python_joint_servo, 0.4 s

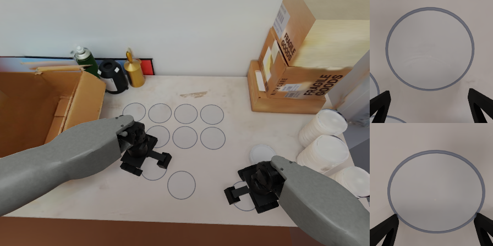R joints -39 -61 68 98 21 -17 70, 481 -326 13, -3 -1 -100, 95 32 -3, 85. L joints 57 28 -82 -80 -21 32 77, 579 38 30, -2 1 -100, -93 36 3, 87. Camera 340 -117 711, 49 2 -87, 2 -100 -1
right.servo_j([-0.678, -1.065, 1.188, 1.708, 0.370, -0.294, 1.229])
right.gripper.move(0.085)
left.servo_j([0.992, 0.491, -1.435, -1.401, -0.362, 0.550, 1.337])
left.gripper.move(0.087)

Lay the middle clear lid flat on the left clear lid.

right.gripper.move(0.081)
left.servo_j([0.980, 0.492, -1.436, -1.390, -0.360, 0.539, 1.323])
left.gripper.move(0.088)
